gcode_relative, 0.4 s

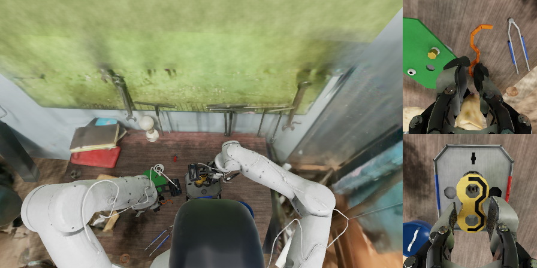R 429 -16 165, -7 42 -90, 99 15 -1, 42. L 313 184 162, 8 -12 -99, -94 -34 -4, 6. Camera 78 20 1211, 49 -1 -87, 1 -100 2

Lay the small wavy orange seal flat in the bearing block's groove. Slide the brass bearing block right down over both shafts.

T1 G91 G1 X0.2 Y0.5 Z-7.3 A0.0 B0.0 C0.0 S0.0
T2 G91 G1 X0.0 Y0.0 Z0.0 A0.0 B0.0 C0.0 S0.0
